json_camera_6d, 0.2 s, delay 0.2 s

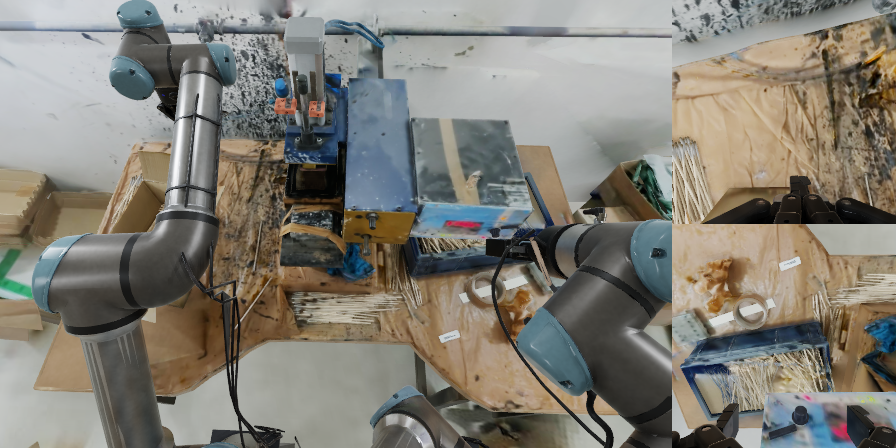R 317 42 642, 1 2 100, -100 -5 1, 87. L -382 -250 977, 0 50 86, 97 20 -12, 1. Camera 996, 0 -50 -87
{"right": {"position": [0.317, 0.042, 0.642], "rotation": [-0.048, 0.999, -0.023, -0.999, -0.048, 0.007], "gripper": 0.087}, "left": {"position": [-0.382, -0.250, 0.977], "rotation": [0.230, -0.842, 0.489, 0.973, 0.198, -0.117], "gripper": 0.001}}

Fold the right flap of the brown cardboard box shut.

{"right": {"position": [0.317, 0.042, 0.642], "rotation": [-0.048, 0.999, -0.023, -0.999, -0.048, 0.007], "gripper": 0.087}, "left": {"position": [-0.386, -0.203, 1.019], "rotation": [0.231, -0.843, 0.486, 0.973, 0.200, -0.116], "gripper": 0.000}}
